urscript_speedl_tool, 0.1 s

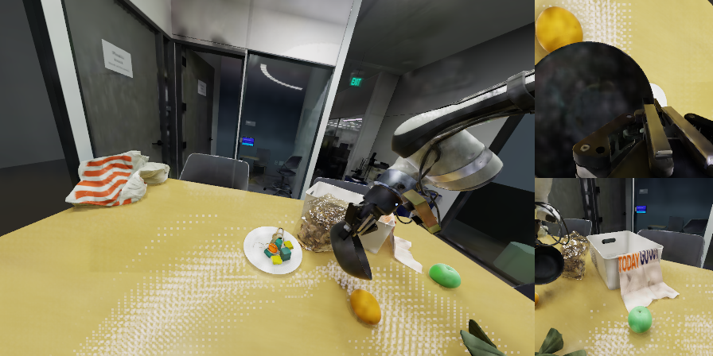R 269 256 351, -53 83 -15, -81 -55 -18, 6. Camera 444, 6 32 94, 99 -17 0

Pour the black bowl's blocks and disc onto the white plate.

speedl(in_tool([0.035, -0.259, 0.003, 0.86, 0.50, 0.35]), a=5)
rq_move(255)
